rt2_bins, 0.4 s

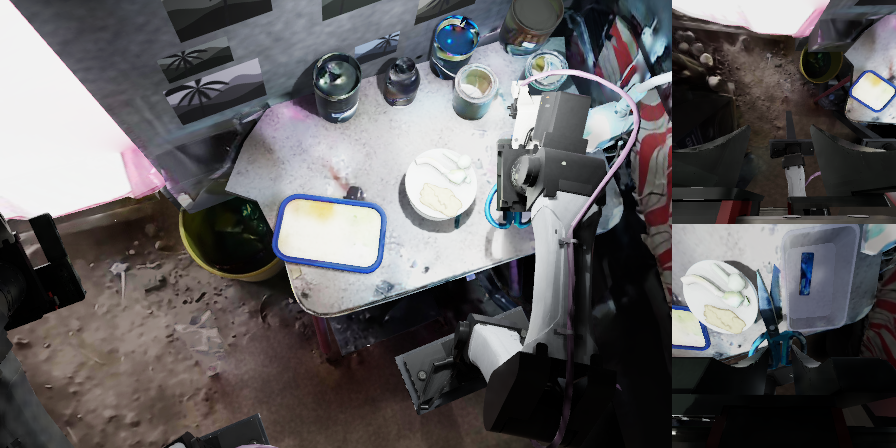R 193 -359 136, 29 -16 -94, -37 -93 4, 31. L 273 276 311, 49 0 -87, -1 -100 -1, 87. Camera 48 -14 1051, 22 -9 -97, -37 -93 0

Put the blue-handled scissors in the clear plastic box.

0 134 92 126 127 122 110 255 128 128 128 128 128 128 0
